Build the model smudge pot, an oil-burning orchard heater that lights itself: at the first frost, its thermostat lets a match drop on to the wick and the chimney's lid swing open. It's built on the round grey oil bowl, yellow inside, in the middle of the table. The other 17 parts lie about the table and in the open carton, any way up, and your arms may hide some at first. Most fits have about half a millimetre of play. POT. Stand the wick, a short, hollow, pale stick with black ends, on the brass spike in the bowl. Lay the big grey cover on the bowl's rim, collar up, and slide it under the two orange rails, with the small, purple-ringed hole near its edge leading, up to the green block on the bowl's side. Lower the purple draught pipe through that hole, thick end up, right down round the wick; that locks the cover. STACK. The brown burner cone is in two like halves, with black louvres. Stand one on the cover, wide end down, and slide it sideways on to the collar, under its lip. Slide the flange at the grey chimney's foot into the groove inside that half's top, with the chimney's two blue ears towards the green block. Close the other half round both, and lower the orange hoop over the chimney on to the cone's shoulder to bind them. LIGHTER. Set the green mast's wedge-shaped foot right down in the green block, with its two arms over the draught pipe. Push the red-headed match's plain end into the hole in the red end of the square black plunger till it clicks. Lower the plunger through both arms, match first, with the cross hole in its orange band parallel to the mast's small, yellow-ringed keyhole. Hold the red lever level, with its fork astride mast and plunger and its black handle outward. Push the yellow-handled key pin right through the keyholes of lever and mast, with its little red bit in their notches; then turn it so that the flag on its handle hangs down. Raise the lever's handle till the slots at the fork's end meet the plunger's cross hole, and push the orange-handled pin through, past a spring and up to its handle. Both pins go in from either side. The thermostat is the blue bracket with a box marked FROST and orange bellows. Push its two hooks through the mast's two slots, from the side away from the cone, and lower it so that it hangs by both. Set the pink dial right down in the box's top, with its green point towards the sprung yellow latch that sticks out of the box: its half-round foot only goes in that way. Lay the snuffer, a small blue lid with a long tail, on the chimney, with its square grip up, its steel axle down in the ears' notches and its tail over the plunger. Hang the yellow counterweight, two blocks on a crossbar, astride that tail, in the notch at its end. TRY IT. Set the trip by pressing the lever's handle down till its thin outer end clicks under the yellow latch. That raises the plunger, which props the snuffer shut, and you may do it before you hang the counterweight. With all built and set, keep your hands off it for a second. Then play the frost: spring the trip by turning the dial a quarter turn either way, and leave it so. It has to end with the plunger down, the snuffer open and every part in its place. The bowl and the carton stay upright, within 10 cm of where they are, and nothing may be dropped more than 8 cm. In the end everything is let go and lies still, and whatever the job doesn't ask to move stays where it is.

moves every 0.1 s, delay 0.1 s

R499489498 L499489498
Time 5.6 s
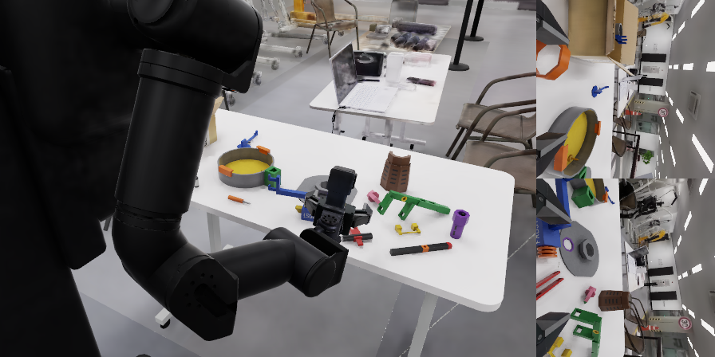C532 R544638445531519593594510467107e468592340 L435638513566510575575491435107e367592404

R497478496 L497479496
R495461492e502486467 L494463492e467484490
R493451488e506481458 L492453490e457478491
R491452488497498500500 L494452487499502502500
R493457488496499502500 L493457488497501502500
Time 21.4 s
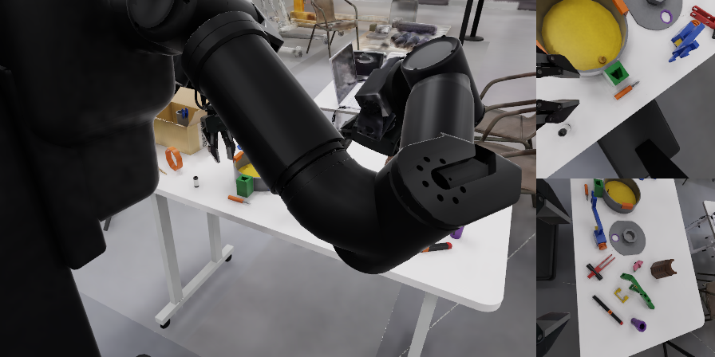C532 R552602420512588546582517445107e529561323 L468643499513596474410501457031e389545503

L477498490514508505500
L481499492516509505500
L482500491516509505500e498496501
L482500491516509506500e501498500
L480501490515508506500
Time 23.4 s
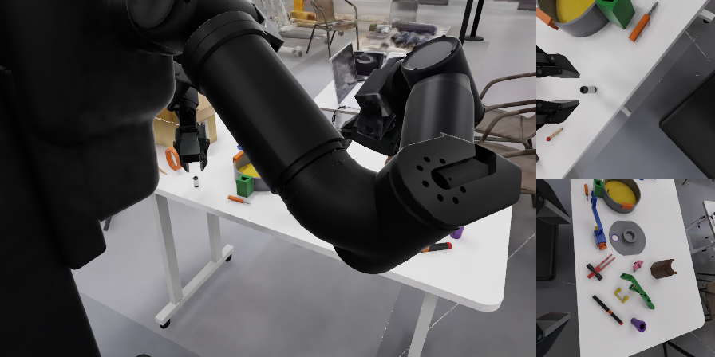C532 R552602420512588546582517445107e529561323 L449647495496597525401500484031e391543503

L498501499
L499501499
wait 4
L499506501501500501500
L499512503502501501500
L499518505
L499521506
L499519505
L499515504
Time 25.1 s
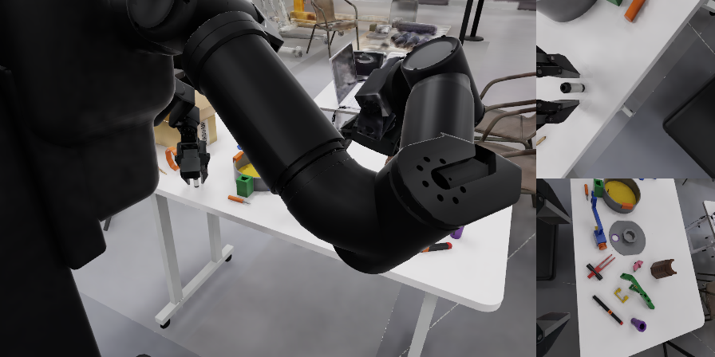C532 R552602420512588546582517445107e529561323 L448659497495596526401499485031e394548502

L501500501500499499469
L500500501500500500480
L501500500500500500487
L501500500500500500487
L500500500500500500487
L500496500
L500493500
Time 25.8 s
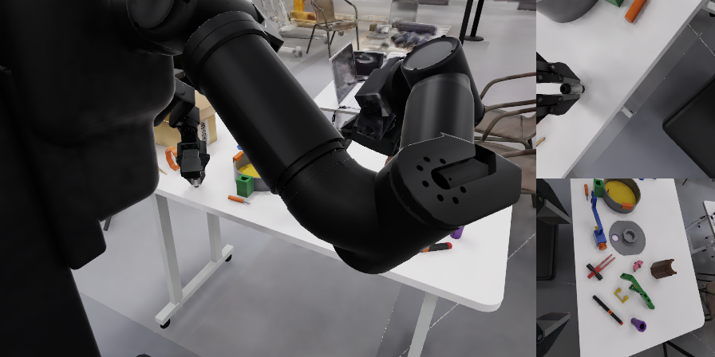C532 R552602420512588546582517445107e529561323 L448658497496596526401500484015e393547502

L500485501
L500479502
L501485503
L501494503
hold
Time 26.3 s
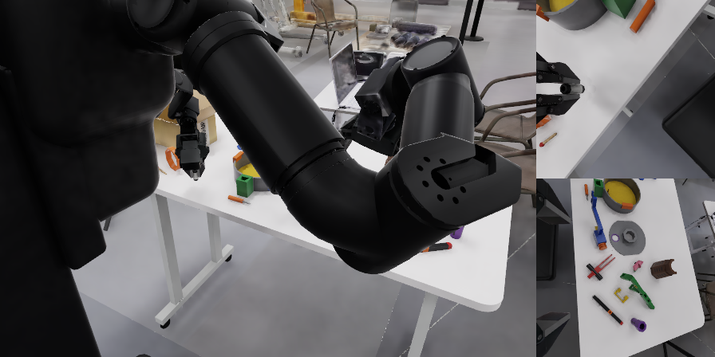C532 R552602420512588546582517445107e529561323 L448653497496596526401500484015e393544503

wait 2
L508493501500503500490
L517486501500507500490
L532478503500513499490
L542473504500516498490
L544478506501516498490
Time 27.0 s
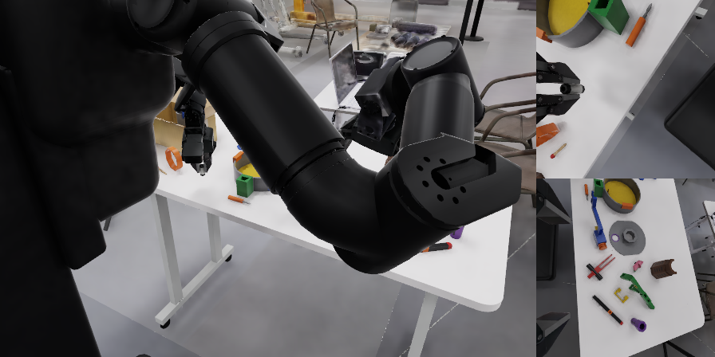C532 R552602420512588546582517445107e529561323 L458646497500597525400500500015e397540503

L541485505501515498490
L529492503500511499490
L531495502500511499490
L535498501500514500490
L530498501501511500490
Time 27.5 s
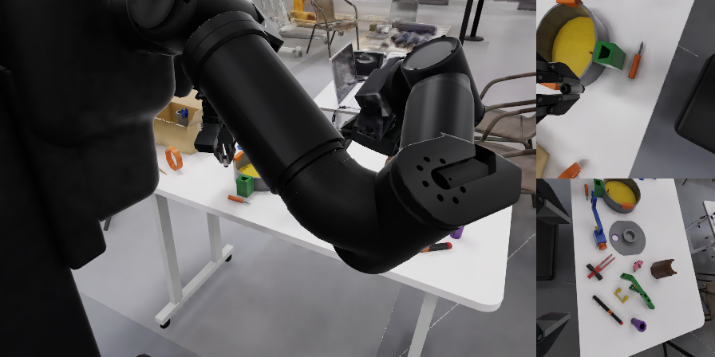C532 R552602420512588546582517445107e529561323 L475642498506597524403500525015e406535503

L527499501501510500490
L527501498500511500490e517504494
L526501500500510500490e515506494
L518507498500507500490
L513510498500505500490
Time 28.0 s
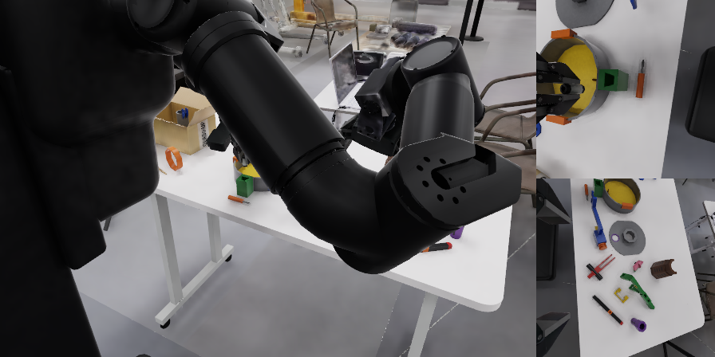C532 R552602420512588546582517445107e529561323 L487642498510597524409500540015e415536500

L509511497499504500490
L506509499
L504506499500502500490
L502507498
L501508498e497513498
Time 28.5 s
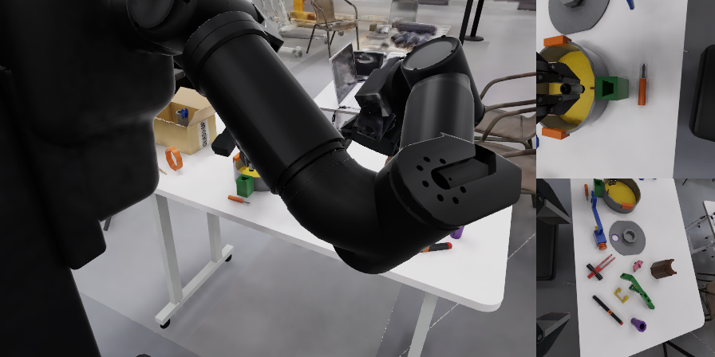C532 R552602420512588546582517445107e529561323 L490646498511597523410500544015e418539498

L501509498e496515498
L501509498
L501506499
L501503498
L501501498
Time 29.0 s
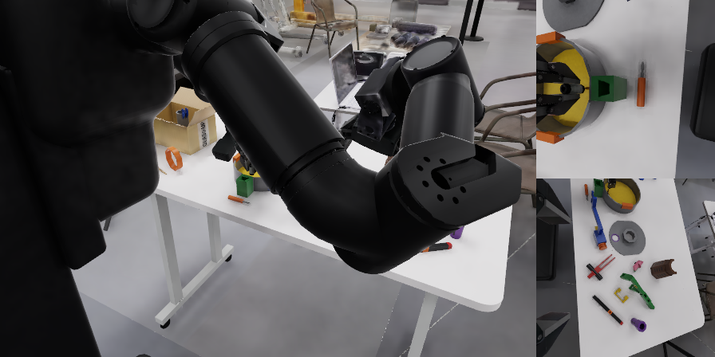C532 R552602420512588546582517445107e529561323 L490649498511597523410499545015e418542497

L501501498
L501501498
L501501498
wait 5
L500499501
hold
L500501501
L500503501
L499505500
L499506499e496509499
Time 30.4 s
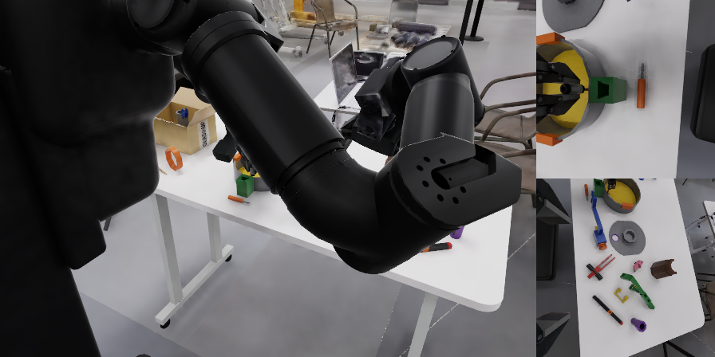C532 R552602420512588546582517445107e529561323 L490650497511597523411500545015e418543497

L499507499e496511499
L498508499
L499507500
L499507500
L500505500
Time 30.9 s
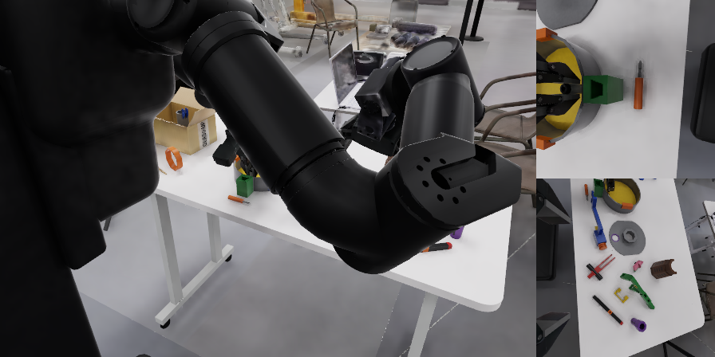C532 R552602420512588546582517445107e529561323 L490653497511597523410500545015e417546496

L500502500
hold
hold
L499500500501500500514
L499500500501500500509
L499500500500500500507
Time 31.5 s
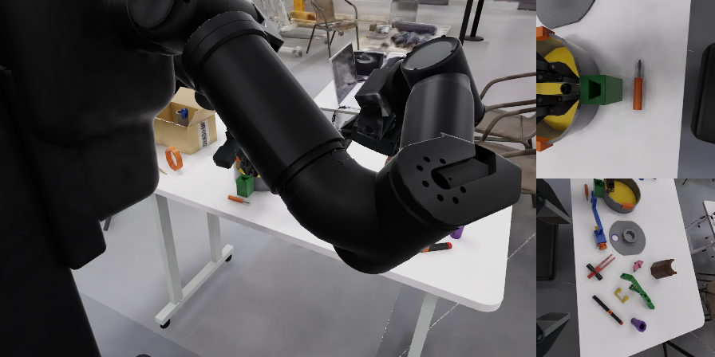C532 R552602420512588546582517445107e529561323 L490653497512597523411500545022e418547496

hold
hold
hold
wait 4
R499506509501496499473 L500494499
R498513517502493498473 L499489498
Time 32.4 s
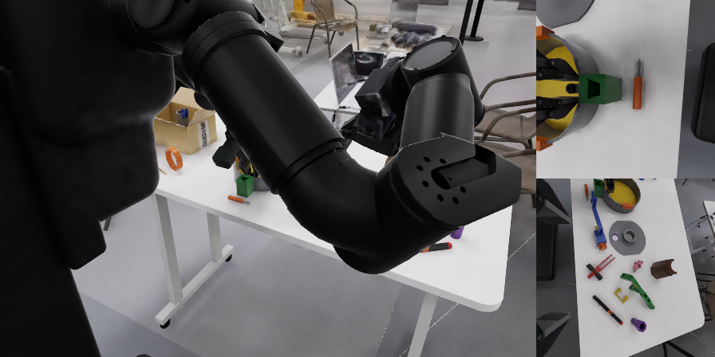C532 R552603421512588546583516447101e529562325 L490653497511597523411500545023e416546497

R496518524504490498479 L497482501501499498500
R495520529505488498494e505507514 L495479505501498497500
R495517528505489498500e509499510 L495480507501499497500
R496518526503489497500 L493479514502498495500
R495520528504488497500 L489478521503496494500e469493510
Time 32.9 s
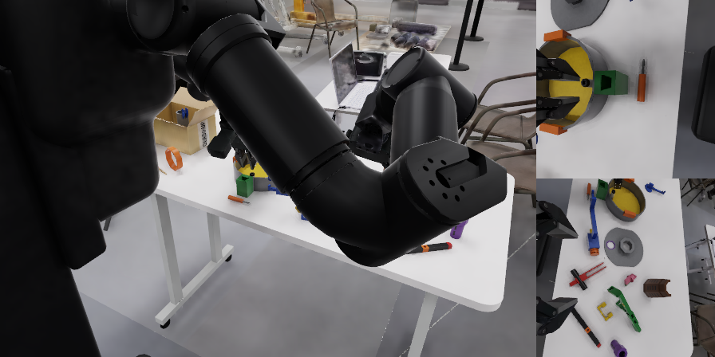C532 R551614436506583555593515467080e532565331 L486643501516595526409503542023e408542501

R496519527504489497500 L488479522503496494500e469495508
R495519526504489498500 L488480522503495493500
R495520527504489498500 L487479524503495492500
R496520526503489497500 L487479526503495492500
R495520526503489497500 L486479526503495493500
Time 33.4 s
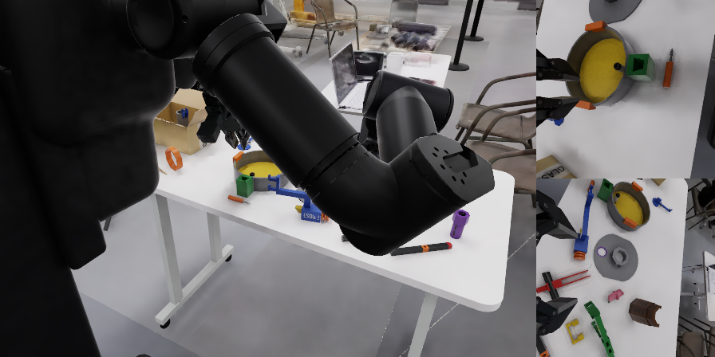C532 R549624449498579561599512488080e535567339 L479633513524591533407513534023e393538504

R496520528504488497500 L486478526503495493500
R496520526504489498500 L487478526503496492500
R495520527504489498500 L487478526504496492500
R495521528504489498500 L486478527504495492500
R494520528504489498500 L487479525503495493500
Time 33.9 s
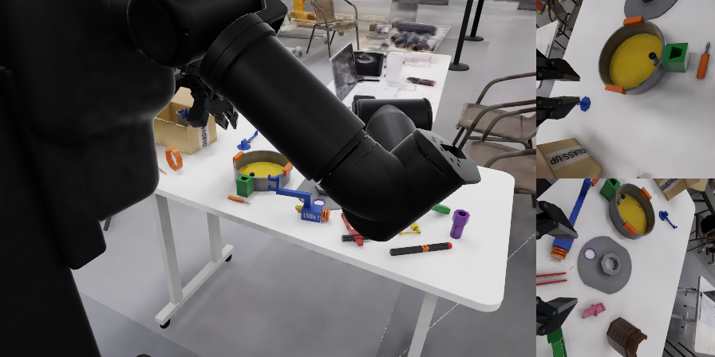C532 R547633461490575565599507507080e537569347 L473624525532586539407522528023e381535504

R495520528504489497500 L490483521502496494500
R495521530504488497500 L493485517502497495500e482502496
R495519527503490498500 L494488513502498496500e485503497
R496516523503493498500 L496496505
R496514520503494499500
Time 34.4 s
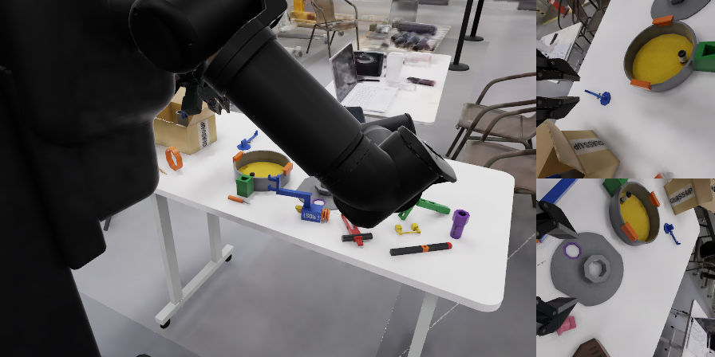C532 R546642474482572567597501525080e536574359 L468618533536582544407528524023e372534503

R496513516502495499500
R497509513501496499500
R497507511501497500500
R498504509
R498504507
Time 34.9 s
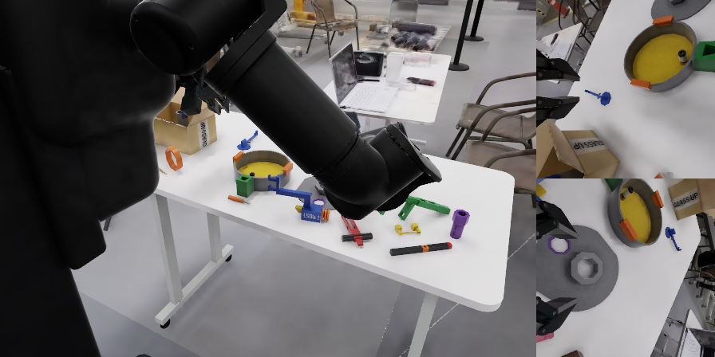C532 R544647480478570567595500531080e534576366 L469618533536582544407528524023e372534503

R498504507501499499500
R497505507
R497505506500498500500
R497504506
R499502505
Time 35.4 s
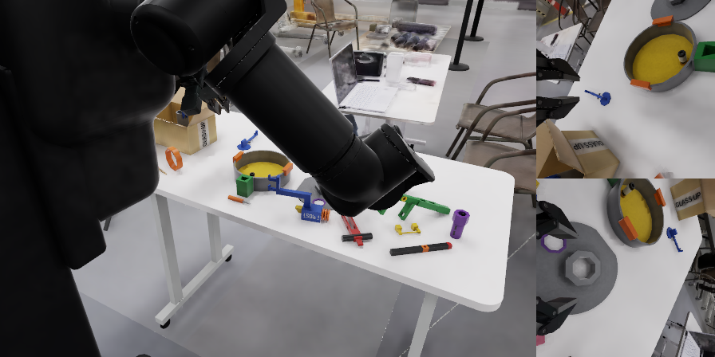C532 R544650482477570567595499533080e533577369 L469618533536582544407528524023e372534503

R498500503
R499500502
hold
hold
R499499501
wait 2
R498504505
R496509509
R494513512
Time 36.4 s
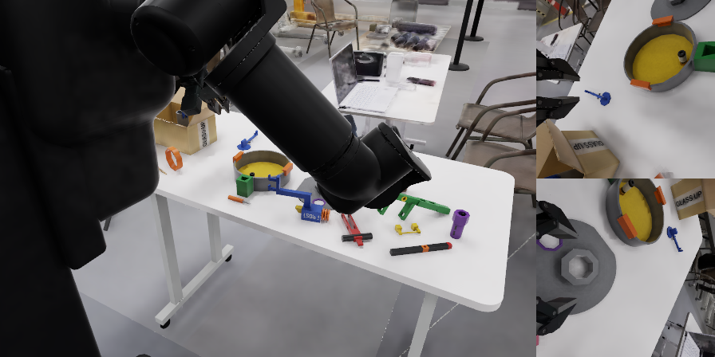C532 R543651484477570568594499533080e532578372 L469618533537582544407528524023e372534503

R494515514
R495513513
R496511511
R498508507
R498506505
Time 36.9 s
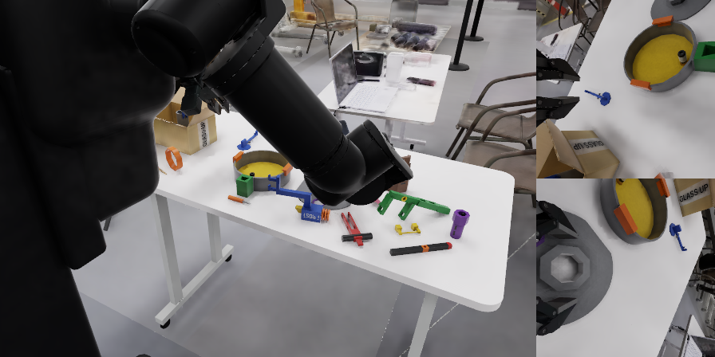C532 R541658490477570567594499533080e529580379 L469618533537582544407528524023e372534503

R499504503
R499502502
R500501501500500501460
R501500500500500501460
R501500500500500500460
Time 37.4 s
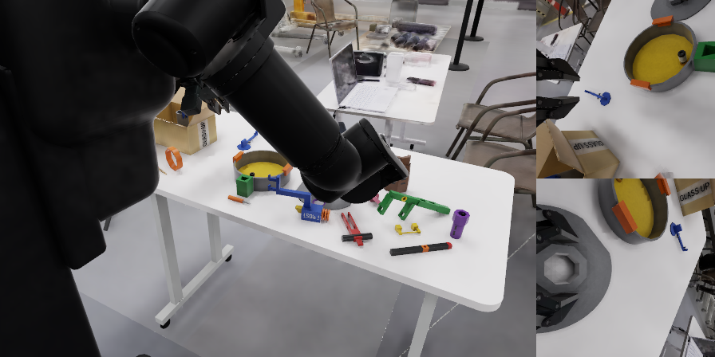C532 R540658491476570567594500533062e528580381 L469618533537582544407528524023e372534503

R500500500500500500460
R500500500500500500460
R500500500500500500460
R500497500
R500493500
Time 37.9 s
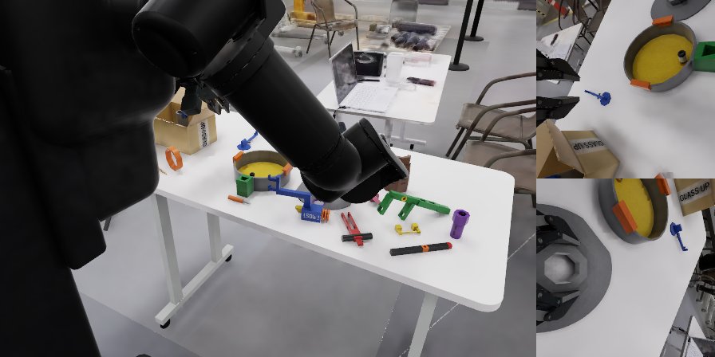C532 R540658491476570567594500533062e528580381 L469618533537582544407528524023e372534503

R501485500
R502478500
R502483501
R502493501
hold
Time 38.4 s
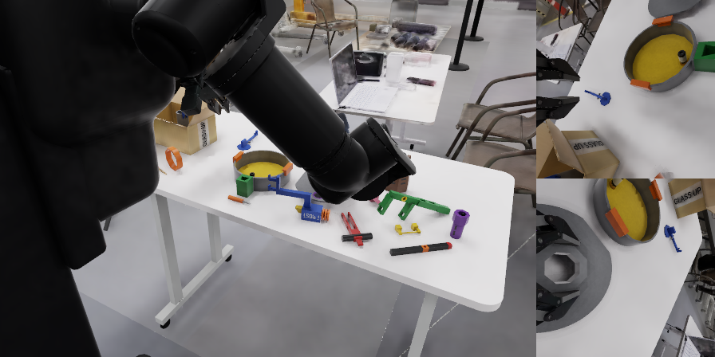C532 R540652490476570567594500534062e530578378 L469618533537582544407528524023e373534503

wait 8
R500489500 L508500505501501499500
R499479500 L515499509
R498468506 L520499513503504496500
R496465509 L522499513504507492500
R497472509 L513501510503505495500
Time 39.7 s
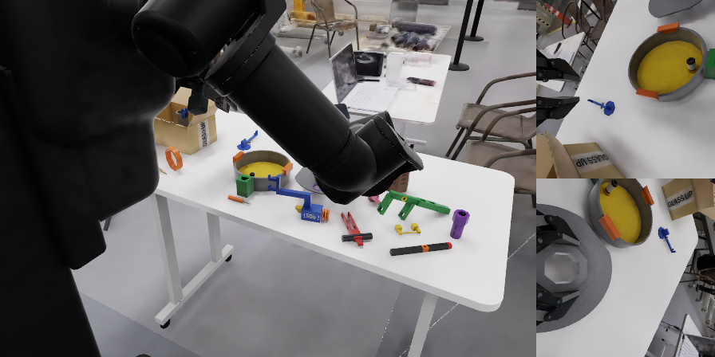C532 R539643491476571567594501533062e532577377 L477617537545578544411534532023e376535504

R494482518501500500490 L509502508504506494500
R488490527500501501490 L512501508506510491500
R486491525 L505504507504506494500
R486495526501499501490 L504506507503505495500
R486501529501500501490 L509507507504507493500
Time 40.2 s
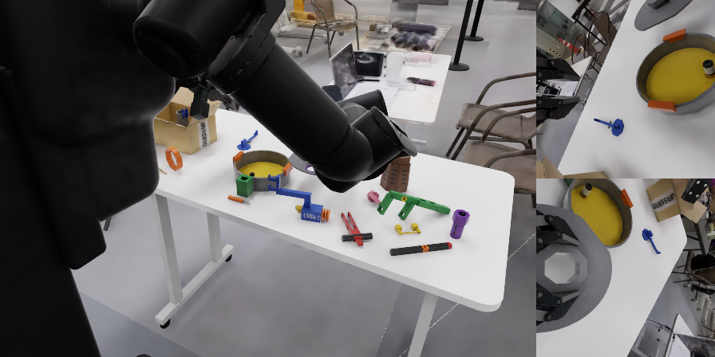C532 R536637501476570568595501532062e531576385 L483617540560568542421542546023e376537503

R482499533 L508510508504507493500
R482498533501500501490 L507512506504505495500
R482498533 L505513506503504496500
R481497532501500501490 L505512504502504497500
R478495531 L501508504
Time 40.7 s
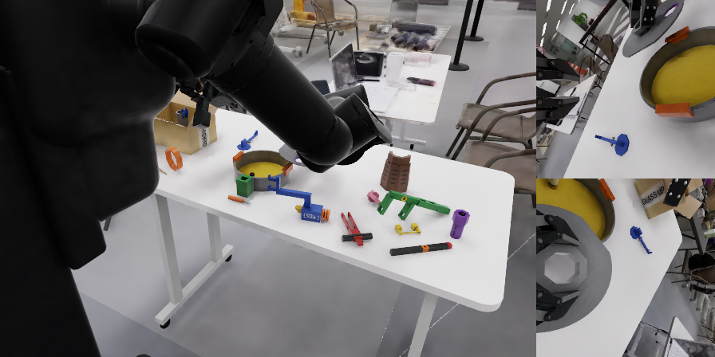C532 R527638516474568569595503532062e525575399 L487621542571558539431546556023e378541503

R477494529 L500503502
R476493528
R475493525 Le497504499
R472492525 Le497504499
R473492522 L498501502
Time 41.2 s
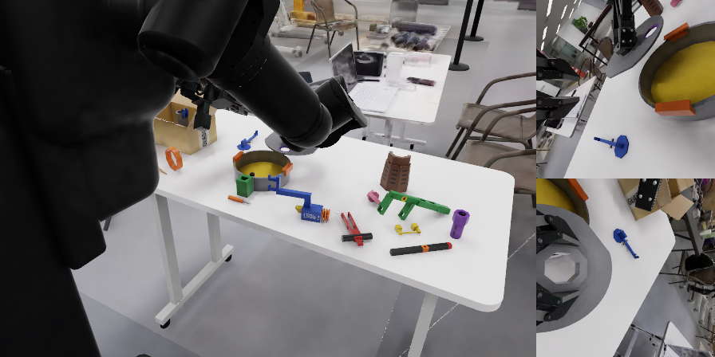C532 R514635530474568569595504532062e517573411 L488622542571558539432546557023e379542503

R473498514500500498490 L498500502
R475504507499500497490
R478505503
R486509500499499498490
R493513497e501499500
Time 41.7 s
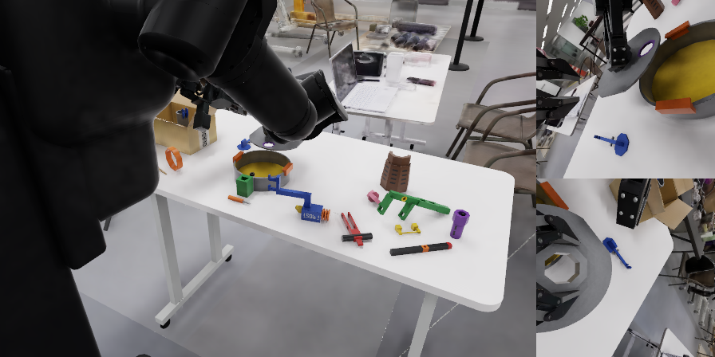C532 R507636533477569569595501531062e512572415 L487622543571558539431546556023e379542503

R492515496e502499500
R496511497500500497490
R499507498
R496507498
R498507499
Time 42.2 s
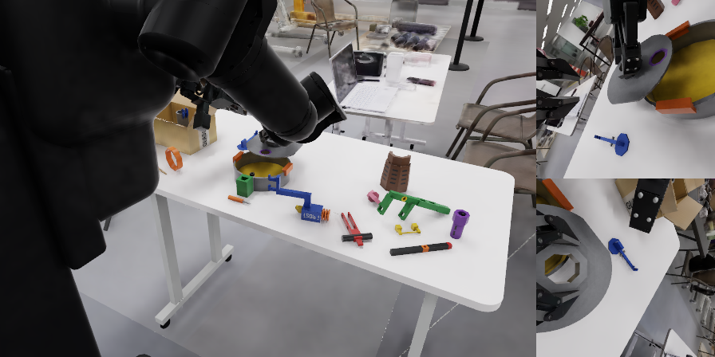C532 R504641531478569569595499531062e512572414 L487622543571558539431546556023e379542503

R498508499e500496504
R496508500e500495505
R500505500
R502502501
R499499501
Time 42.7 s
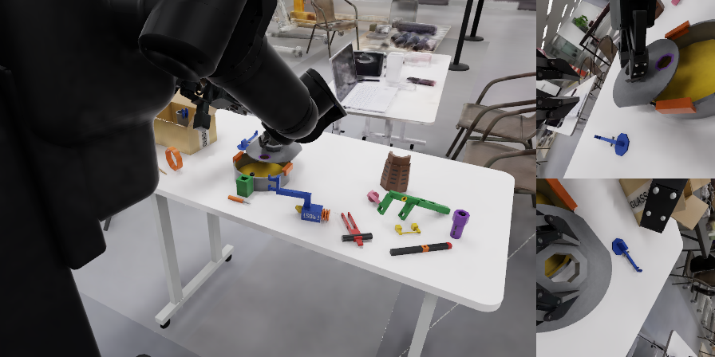C532 R504645531479570568595499531062e512572415 L487622543571558539431546556023e378542503

R498498501
R498498501
hold
hold
R500500500499499500490
R500500499
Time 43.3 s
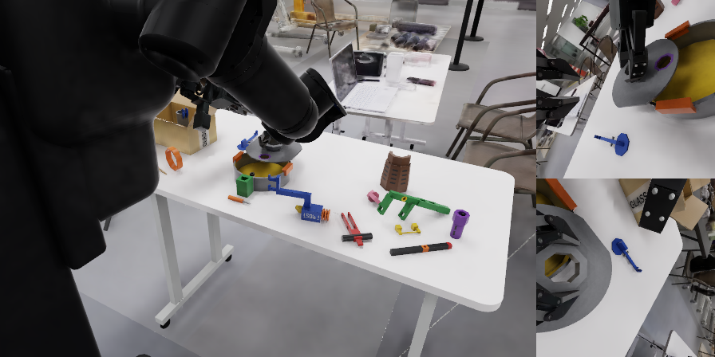C532 R504645531478570568595500531062e512572415 L487622543571558539431546556023e378542503

R499501500
R498503500
R499505500
R499505500
R499505499
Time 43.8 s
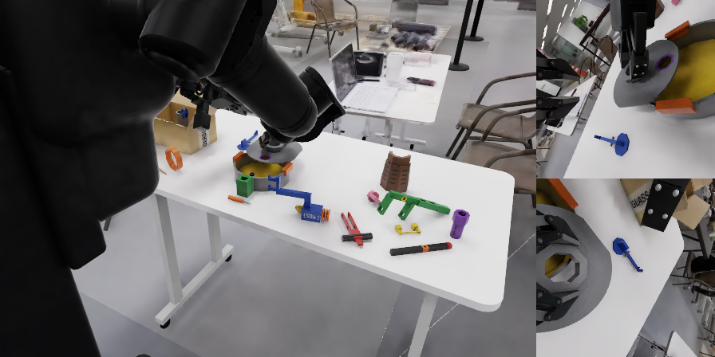C532 R504646531478570568595499531062e511571416 L487622543571558539431546556023e378542503

R499505500e501496503
R498503498e504497501
R499501496
R499501494
R498502494
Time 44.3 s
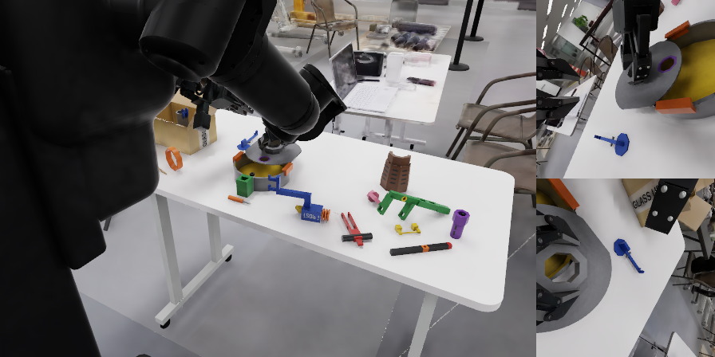C532 R503646530478570568595499532062e512571415 L487622543571558539431546556023e378542503

R498502493
R497501492
R497501492
R497502493
R498502493e509499495
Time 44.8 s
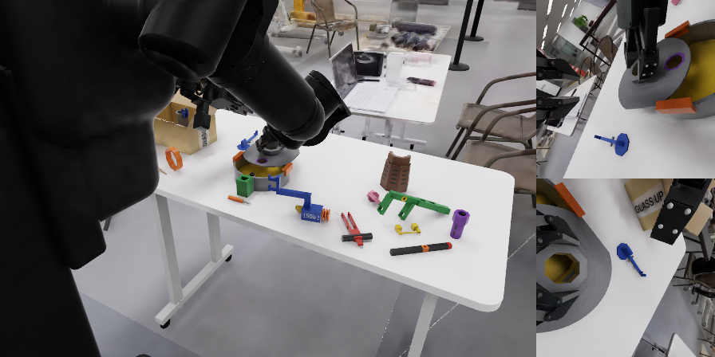C532 R501647527478570568595499532062e515573412 L487622543571558539431546556023e378542503

R498501493e509498495
R498501492
R497501491
R494501487
R492501484
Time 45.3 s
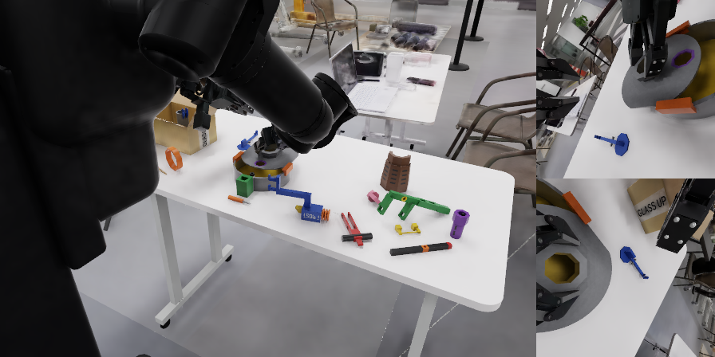C532 R500647523478570568595499531062e518574408 L487622543571558539431546556023e378542503

R491501482
R492501483
R493501486
R495501490
R496501492
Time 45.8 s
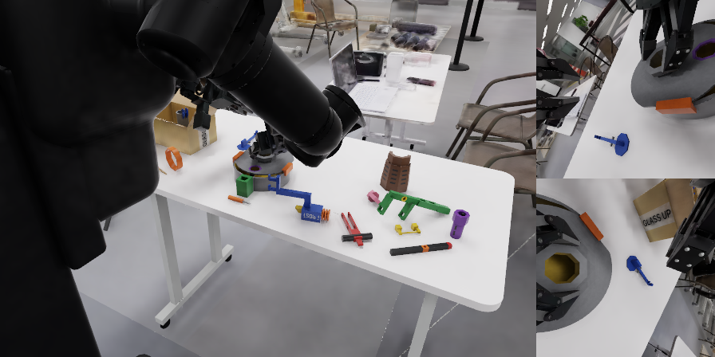C532 R496647517478570568595499532062e521576402 L487622543571558539431546556023e378542503

R496501492
R496501492
R496501492
R496501493
R496501493
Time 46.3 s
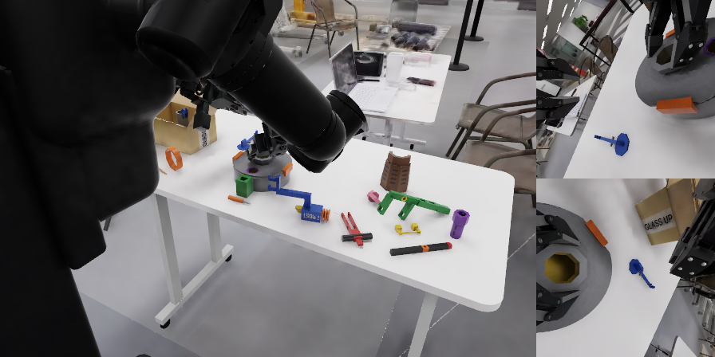C532 R495647514478570568595499531062e522577399 L487622543571558539431546556023e378542503

R497501495
R498501497
R499501498
R499501499
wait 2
R499501499500500500514
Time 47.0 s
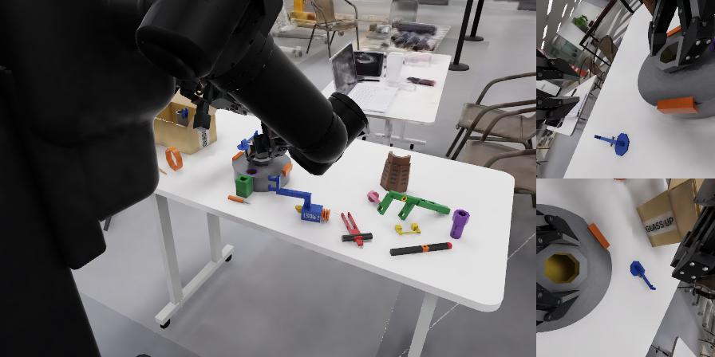C532 R494647512478570568595499532062e523577398 L487622543571558539431546556023e378542503

R499501499500500500509
R499501499500500500507
hold
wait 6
R502496496
R504491492
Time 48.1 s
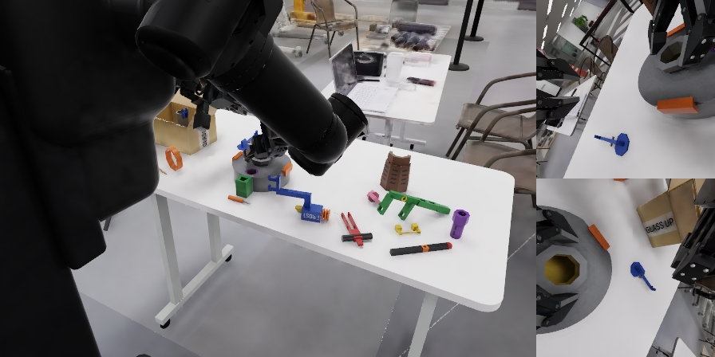C532 R494646512478570568595499532070e524577396 L487622543571558539431546556023e378542503

R510486485
R514482480500502500500
R523485477501506500480
R527488477502508500480
R525494480501507500486
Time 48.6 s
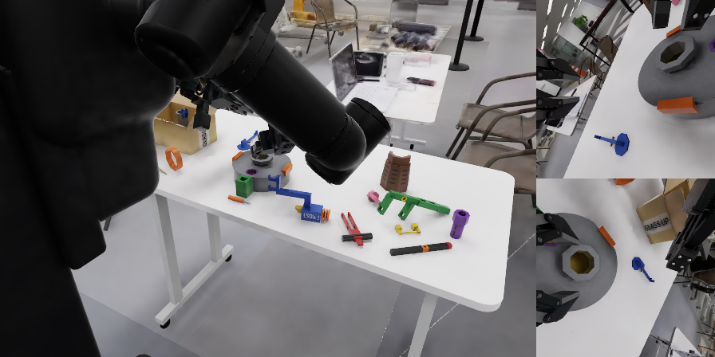C532 R504639502484569571597498524052e531576385 L487622543571558539431546556023e378542503

R525494481502507500500
R528493480502509500500
R531495478501510500500
R530494479502509500500
R530494479502509499500e502500471
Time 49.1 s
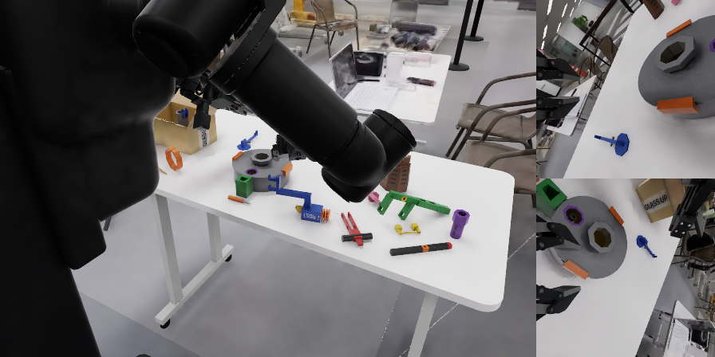C532 R516636493494566574599497510051e535575373 L487622543571558539431546556023e378542503

R531494478502510499500e501500471
R530495478502510500500
R531496477502509500500
R531495478502509500500
R531497478501510500500
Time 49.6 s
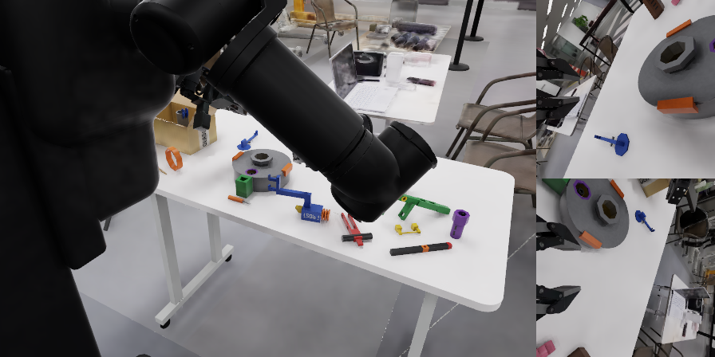C532 R532633482508563577600496493051e536573360 L487622543571558539431546556023e378542503

R531498478501510500500
R530499478502509499500
R531500478502509499500
R530501477501510500500
R531500477501510500500e496497481
